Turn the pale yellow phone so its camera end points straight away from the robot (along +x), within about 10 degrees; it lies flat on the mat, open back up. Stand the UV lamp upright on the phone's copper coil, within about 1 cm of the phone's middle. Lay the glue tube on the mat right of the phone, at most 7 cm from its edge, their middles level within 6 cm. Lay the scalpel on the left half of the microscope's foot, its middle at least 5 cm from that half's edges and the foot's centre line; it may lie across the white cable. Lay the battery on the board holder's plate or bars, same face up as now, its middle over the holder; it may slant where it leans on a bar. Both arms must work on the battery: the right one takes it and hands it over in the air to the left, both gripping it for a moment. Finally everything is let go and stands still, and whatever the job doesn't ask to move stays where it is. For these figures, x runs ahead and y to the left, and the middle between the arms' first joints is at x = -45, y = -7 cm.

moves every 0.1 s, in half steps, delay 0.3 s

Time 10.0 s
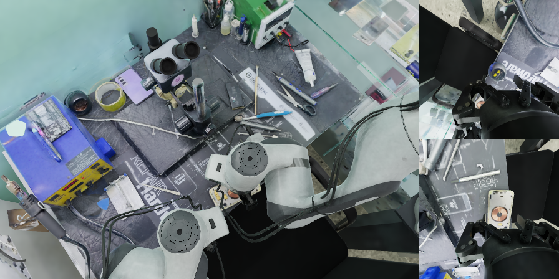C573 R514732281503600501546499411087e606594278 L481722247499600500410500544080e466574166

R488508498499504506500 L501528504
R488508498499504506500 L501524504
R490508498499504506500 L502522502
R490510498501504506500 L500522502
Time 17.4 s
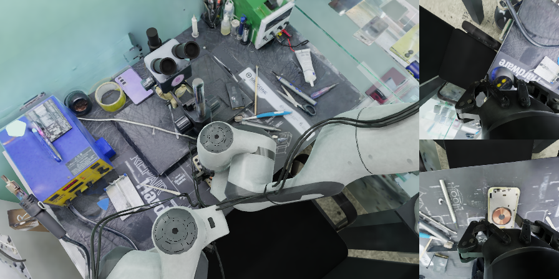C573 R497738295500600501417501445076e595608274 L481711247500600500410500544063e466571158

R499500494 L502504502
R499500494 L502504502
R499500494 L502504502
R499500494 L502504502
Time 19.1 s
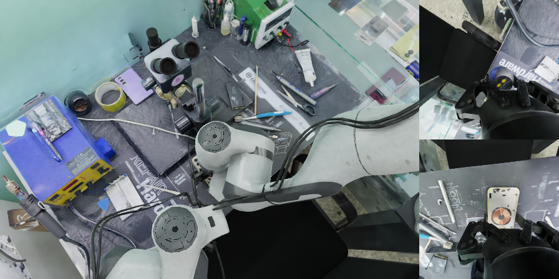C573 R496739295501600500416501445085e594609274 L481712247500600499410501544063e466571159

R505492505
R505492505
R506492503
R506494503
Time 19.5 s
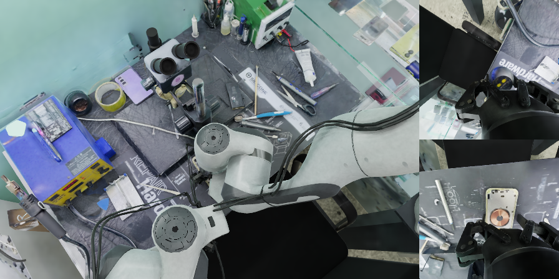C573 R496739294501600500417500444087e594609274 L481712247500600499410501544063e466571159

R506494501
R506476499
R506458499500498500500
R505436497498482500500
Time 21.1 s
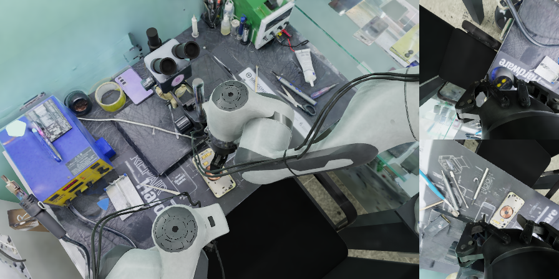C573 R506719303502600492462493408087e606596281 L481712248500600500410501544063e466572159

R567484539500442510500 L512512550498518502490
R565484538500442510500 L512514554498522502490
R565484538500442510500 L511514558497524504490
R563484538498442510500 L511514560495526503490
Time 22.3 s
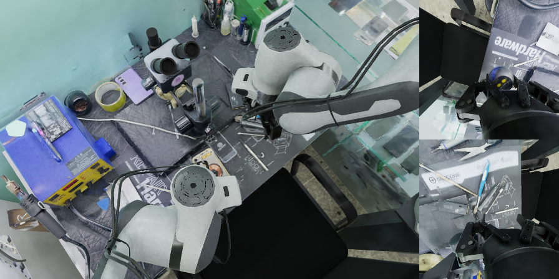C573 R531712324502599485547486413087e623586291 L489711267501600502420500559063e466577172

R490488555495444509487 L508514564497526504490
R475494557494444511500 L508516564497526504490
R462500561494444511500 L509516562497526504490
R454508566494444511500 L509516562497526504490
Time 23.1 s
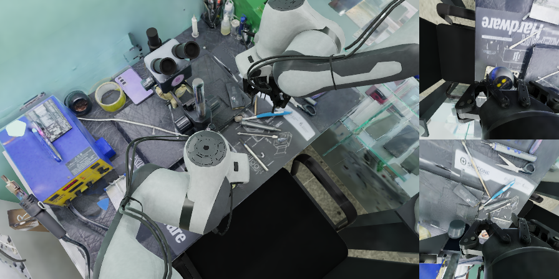C573 R533707338503598480588488453062e625589299 L494712282501600501432500573063e466585184

R433516579496446512500 L503544549497520504490
R433516579496446512500 L498550538497516504490
R433518581494446511500 L495550530497514504490
R438532575497452510500 L491542521497512504490
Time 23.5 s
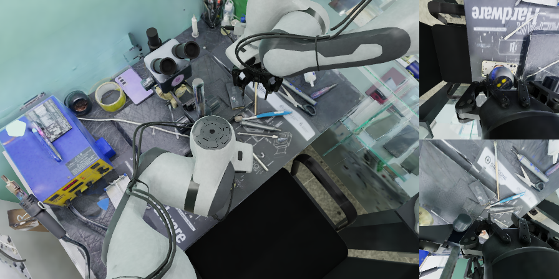C573 R527707347504597477598492481062e620597306 L497713290501600501438500579063e467589189

R445544566497462508500 L489532517497510504490
R451552555499470506500 L488524514499510504490
R457552546501478504500 L488520512499510504490
R462544535504484503500 L488516510499510506490
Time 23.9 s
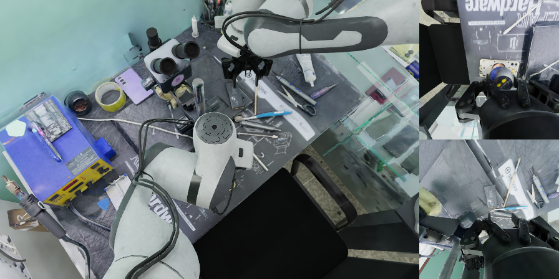C573 R521707355505597475600497508062e615608312 L498719293502600500440501580063e467594194

R470538526504490503500 L486514510501508506490
R477534521504494501500 L487514508501508504490
R483534518506498499500 L487514508499508504490
R485534516506498499500 L485514508499508504490
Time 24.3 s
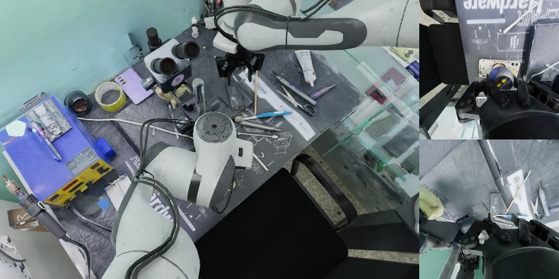C573 R517712360505596473598500519062e611619315 L498721293502600500441501581063e467595195

R488536514506498499500 L484514510501508504490
R488534512506500499500 L487514508499506504490
R488528512506500499500 L491510507
R488524512508500499500 L495504505
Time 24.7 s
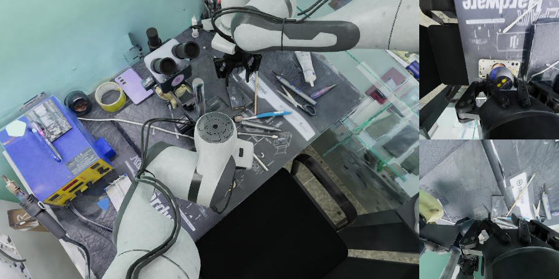C573 R516715361505596472598501521062e610622316 L498721293501600500442501581063e467595195

R488520512508500499500
R488518512508500499500
R488518512508500499500 L500496498
R488518514508500499500 L501498496
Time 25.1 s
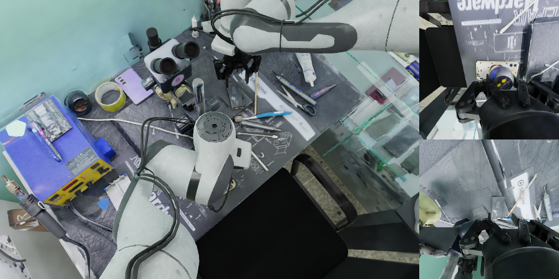C573 R516716361505596471598501521062e609624316 L497723294500600500444500583063e467597196

R486516510506500501500 L501498496
R487512508 L501498496
R489508506
R493502505
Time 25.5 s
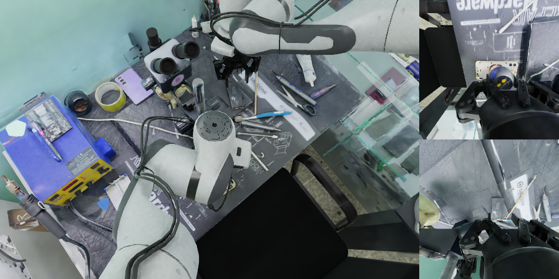C573 R516717362506596473597500523062e609625316 L497723295500600500444500583063e467597196

R498500502
R500498500
hold
R502498498
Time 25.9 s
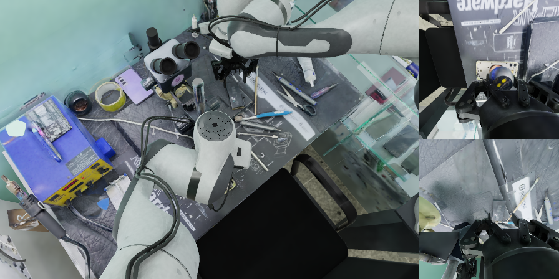C573 R514719363506597475597500523062e608627316 L497723294500600500444500583063e467597196

R502498498
R502498498
R502498498
R504498499
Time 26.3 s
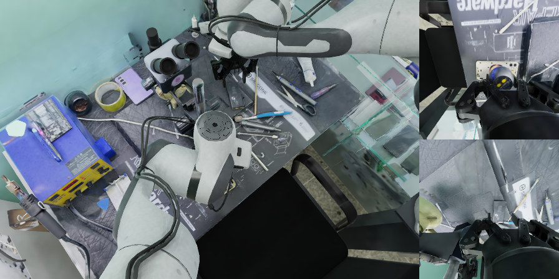C573 R514719363505597475598500522062e608627316 L497723294500600500444500583063e467597196

R504498499
R504498499
R504498499
R504498499
R504498499
R504498499
R504498499
R504498499
R504512503 L504514501
R503526507500496498500 L506528503
R501538506 L506538503
R499544506 L505546505
R495546505 L505546507
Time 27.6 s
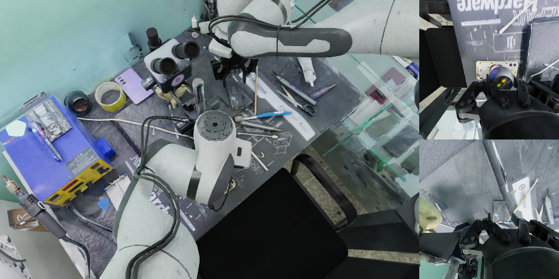C573 R514719363506597475598500522062e608627316 L497722294500600500444500583063e467597196

R493540507 L504542511
R493536509 L505536517
R493532509 L505532521506498499490
R492530511 L505532523508498499490
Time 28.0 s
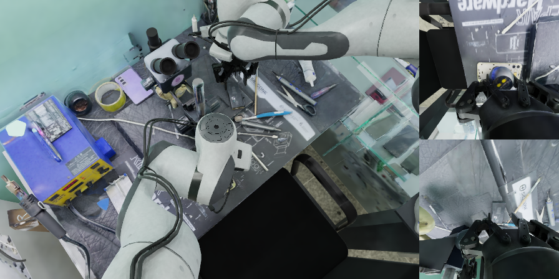C573 R515723363507596474598499522062e608628316 L497726293499600497444502583063e467598197

R492528511 L505532523508498499490
R492528511 L507532521506498499490
R492526511 L507530519506498499490
R492522511502494502500 L507526521506498499490
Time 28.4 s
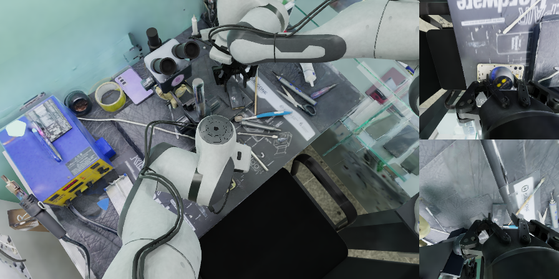C573 R515726362507596474598499522062e608630317 L497728292499600497444502583063e468599198

R492518511502494502500 L505522521506498499490
R492516511502494502500 L505520523506498499490
R490514511502494502500 L505518523506498499490
R490514511502494502500 L507518523506498499490
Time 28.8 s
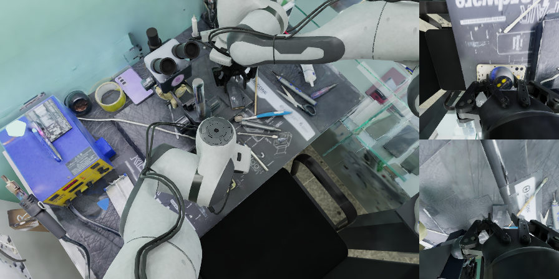C573 R516728362507596474598499522062e608630317 L497730292499600497444502583063e468600199

R490514511 L505518519
R493510509 L504514513
R493506505 L503508507
R493502503 L501502504
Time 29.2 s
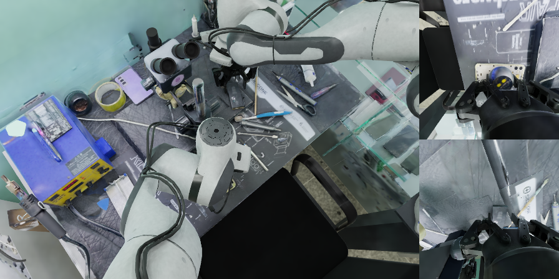C573 R515729363507596474597499523062e607631317 L497731294499600499444501583063e468601199

R496498499
R500496500
R504496499
R506496499
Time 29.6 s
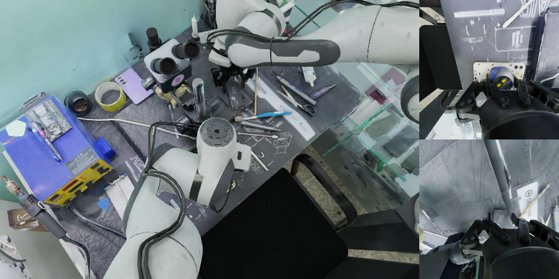C573 R514730364506597475597500525062e606633317 L497732295499600500444500583063e468602200

R507498497
R507498495
R507498495
R507498495
R505498495
R505498497
R503498496
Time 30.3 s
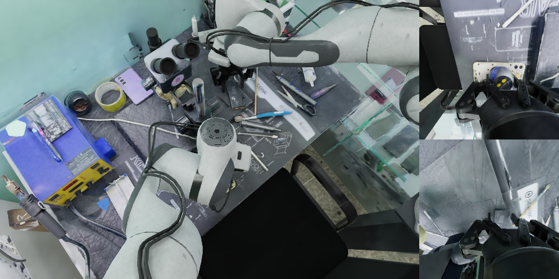C573 R514730364506597476597500525062e606634316 L498732295499600500444500583063e468602200

R502498498
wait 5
R501498496
R501498496
R501498496500502500460 L500502500500500500525
R501498496500502500460 L500502500500500500525
R501498496500502500460 L500502500500500500525
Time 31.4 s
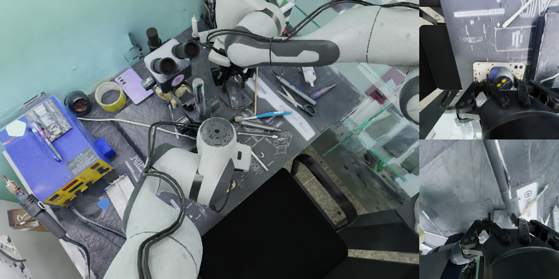C573 R514730364507597475597499524062e606634316 L498732295499600500444500583063e468602200

R500498498500502500460 L500500498500500500519
R500500498500502500460 L499496496500500500510
R500502498500502502460 L497492495
R498500498500502502460 L497492495
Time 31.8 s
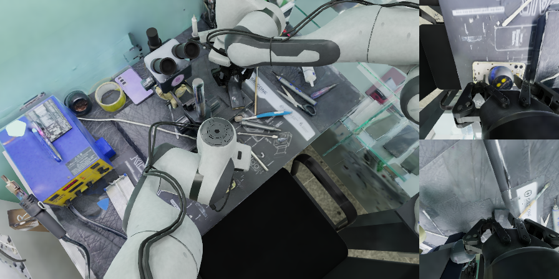C573 R514730364507597475597499525042e606633316 L498733295500600500444500583082e468603201

L497492495
R494500501 L497492495
R492500501 L497492495
R494500501 L497492495
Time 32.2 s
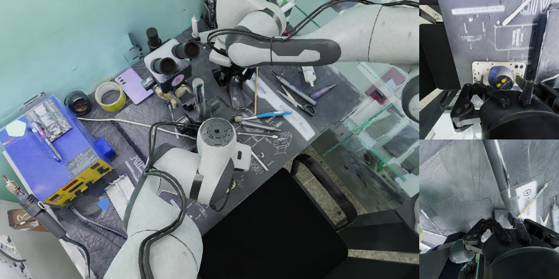C573 R515730363507596475597499525042e607633316 L498733296500600500444500583087e468603201

R494500501 L497494493
L497496493
R498486502 L497494491
R500470502 L499492492
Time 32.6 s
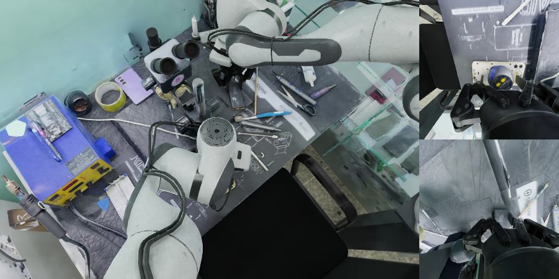C573 R515730364506597475597500524042e607632317 L498733296500600500444499583087e468603201

R505442497500506500490 L499486492
R512418488500514498490 L499478492
R517416482501516496490 L499478492
R526424465501526496490 L500466490
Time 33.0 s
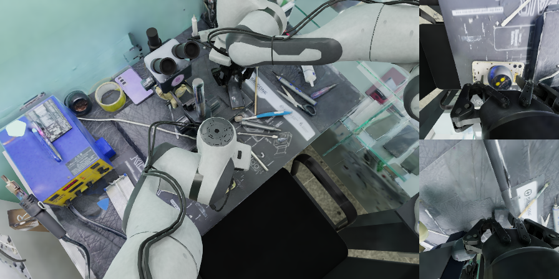C573 R514728364505597475597501523042e607631316 L498732296499600501444499583087e468602200

R530440452503536496490 L500456488
R536460439503544496490 L500442488
R541472433505548495490 L502432486
R543478430505550495490 L506426487495502495500
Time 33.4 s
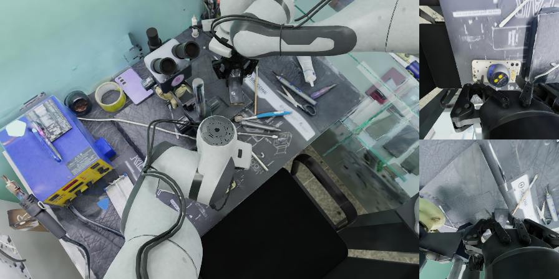C573 R514717362502597475599501513042e610621315 L497728297499600502444498583087e468600199

R543480432505550497490 L512424490495504491500
R543480434505552497490 L517428493498508488478
R542478436507552497490 L523432497498512484478
R540474437507552497490 L528440502499516480481
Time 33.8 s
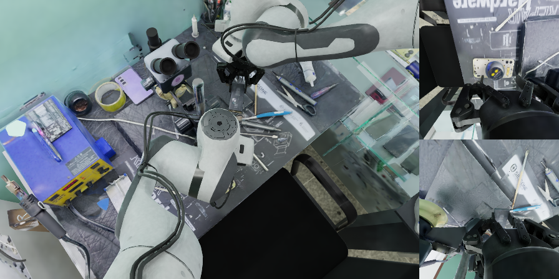C573 R516713353497597476599500488042e616608312 L497719298498600503444496583087e468596196

R538472439507552497490 L530444505499518478490
R533470442506552499490 L531448509500520476500
R529470442506550499490 L533448511502520476500
R523468441504550501490 L536448516502520474500
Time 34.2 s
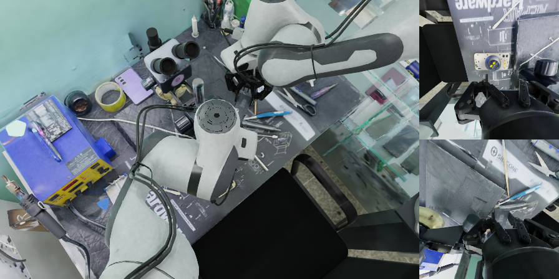C573 R521711342492597478592499462042e621596306 L500708300503600506447496584066e466592192

R519466440504550501490 L537446520504520474500
R515464440504550501490 L537444524504520474500
R513462441504550503490 L537444526506520475500
R509462443504550503490 L535448526506520477500
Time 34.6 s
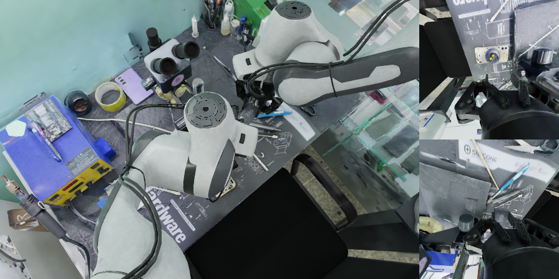C573 R525709333487597481578498438042e626587298 L503701302512599509453498588066e464590190

R506462448504544503490 L531454521503518478500
R502466462504534503490 L526464516503516480500
R499468469501528504490 L523472512500514484500
R495472477501524504490 L519478509498512486500
